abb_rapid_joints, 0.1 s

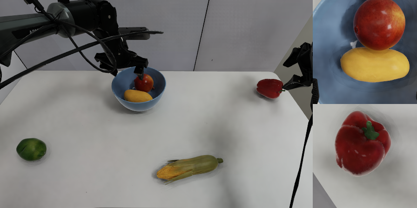R joints -28 130 -115 14 67 79, 483 -489 130, 29 12 -95, -91 33 -23, 98. L joints -28 123 -108 0 60 -13, 452 75 157, 26 -14 -96, -28 -96 7, 89. Camera 10 -22 521, 65 0 -76, 1 -100 0
T_ROB_R: MoveAbsJ [-27.6,130.1,-115.0,13.8,66.9,78.8], vmax, fine, tool0;
T_ROB_R: g_MoveTo 97.9;
T_ROB_L: MoveAbsJ [-28.5,123.3,-107.5,-0.2,60.2,-12.6], vmax, fine, tool0;
T_ROB_L: g_MoveTo 88.9;

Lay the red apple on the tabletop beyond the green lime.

T_ROB_R: MoveAbsJ [-28.0,130.4,-115.6,13.7,67.9,78.8], vmax, fine, tool0;
T_ROB_R: g_MoveTo 98.8;
T_ROB_L: MoveAbsJ [-30.4,131.1,-124.4,0.8,68.5,-10.4], vmax, fine, tool0;
T_ROB_L: g_MoveTo 89.1;
